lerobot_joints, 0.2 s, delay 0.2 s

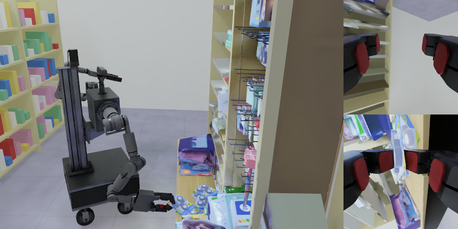R joints -84 73 -41 -50 -40 105 -91, 418 -557 45, 95 -20 -25, -18 31 -93, 3. L joints 3 -51 -78 -108 42 -84 -5, 334 513 743, 95 2 -31, -2 100 1, 106. Torso joints 205. Base. Camera -352 -2211 1394, 39 86 -34, 91 -41 0
{"right_j1.pos": -84.3, "right_j2.pos": 73.3, "right_j3.pos": -41.1, "right_j4.pos": -49.5, "right_j5.pos": -40.4, "right_j6.pos": 105.3, "right_j7.pos": -90.8, "right_grip.pos": 2, "left_j1.pos": 2.8, "left_j2.pos": -51.2, "left_j3.pos": -78.0, "left_j4.pos": -107.8, "left_j5.pos": 41.7, "left_j6.pos": -84.3, "left_j7.pos": -4.8, "left_grip.pos": 100, "t1.pos": 205.4, "forward.pos": 0.0, "left.pos": 0.0, "turn_left.pos": 0.0}

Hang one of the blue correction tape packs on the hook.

{"right_j1.pos": -81.4, "right_j2.pos": 70.9, "right_j3.pos": -41.6, "right_j4.pos": -60.8, "right_j5.pos": -42.6, "right_j6.pos": 112.5, "right_j7.pos": -86.4, "right_grip.pos": 0, "left_j1.pos": 2.8, "left_j2.pos": -51.2, "left_j3.pos": -78.0, "left_j4.pos": -107.8, "left_j5.pos": 41.7, "left_j6.pos": -84.3, "left_j7.pos": -4.8, "left_grip.pos": 100, "t1.pos": 205.4, "forward.pos": 0.0, "left.pos": 0.0, "turn_left.pos": 0.0}
